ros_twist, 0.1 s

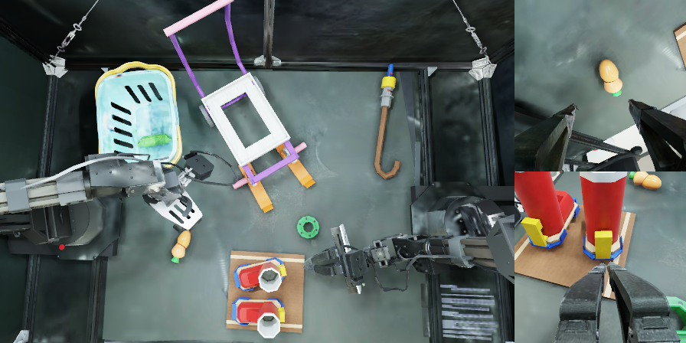R -103 -103 69, -24 91 -34, 97 25 0, 0. L 10 203 127, -29 5 -96, -61 -78 15, 49. Camera 3 7 866, 15 2 -99, 1 -100 -1

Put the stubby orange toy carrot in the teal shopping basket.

right_twist: {linear: {x: 0.000, y: 0.000, z: 0.000}, angular: {x: 0.00, y: 0.00, z: 0.00}}
right_gripper: {position: 0.000}
left_twist: {linear: {x: -0.056, y: 0.008, z: -0.043}, angular: {x: 0.12, y: 0.00, z: 0.08}}
left_gripper: {position: 0.050}
